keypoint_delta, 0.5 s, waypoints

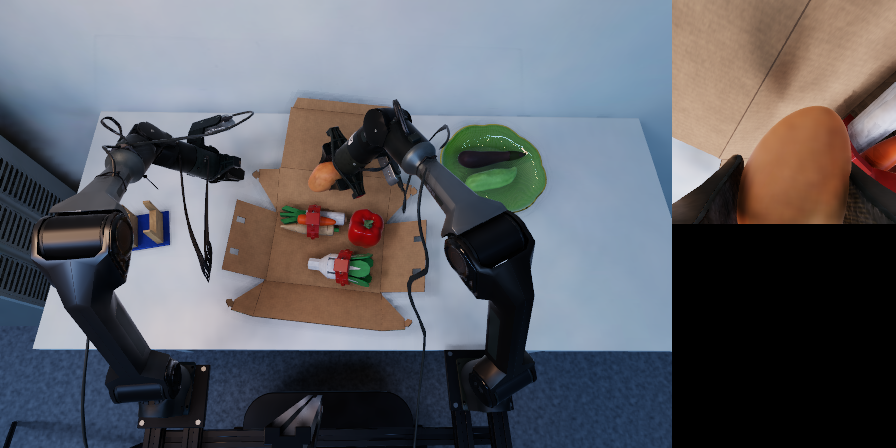R 3 750 403, -43 90 8, 37 25 -89, 47. L -203 789 425, 55 81 17, -83 54 13, 4. Camera 863, 2 93 36, 100 -2 0

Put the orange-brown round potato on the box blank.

R423502379505509424484488511 L519532522488506499481514498
